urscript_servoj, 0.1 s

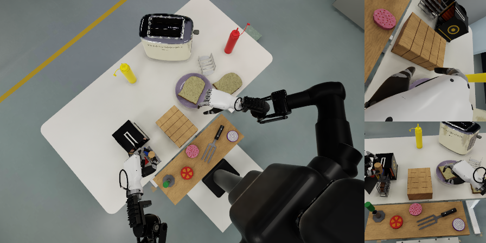R joints 50 -45 5 100 -105 -38 -15, 428 -101 138, 29 74 -60, 76 20 61, 34, tips -21 113 186, -22 168 203, -34 117 152, -55 123 145, -76 129 139. L joints -26 53 -65 -106 65 -21 21, 434 184 214, -3 -81 -58, 100 -7 6, 24, tips 20 133 171, 22 193 183, 30 145 130, 52 150 125, 74 154 119. Camera 347 99 953, 13 -12 -98, -71 -71 0
servoj([0.8665, -0.7940, 0.0809, 1.7466, -1.8259, -0.6611, -0.2693]) # right
rq_move(163) # right
set_thumb([-0.021, 0.113, 0.186]) # right
set_index([-0.022, 0.168, 0.203]) # right
set_middle([-0.034, 0.117, 0.152]) # right
set_ring([-0.055, 0.123, 0.145]) # right
set_little([-0.076, 0.129, 0.139]) # right
servoj([-0.4539, 0.9329, -1.1429, -1.8450, 1.1430, -0.3647, 0.3653]) # left
rq_move(192) # left
set_thumb([0.020, 0.133, 0.171]) # left
set_index([0.022, 0.193, 0.183]) # left
set_middle([0.030, 0.145, 0.130]) # left
set_ring([0.052, 0.150, 0.125]) # left
set_little([0.074, 0.154, 0.119]) # left

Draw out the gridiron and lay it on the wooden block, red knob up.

rq_move(171) # right
set_index([-0.022, 0.169, 0.203]) # right
servoj([-0.5565, 0.9211, -1.0729, -2.0487, 1.2499, -0.4098, 0.4971]) # left
rq_move(254) # left
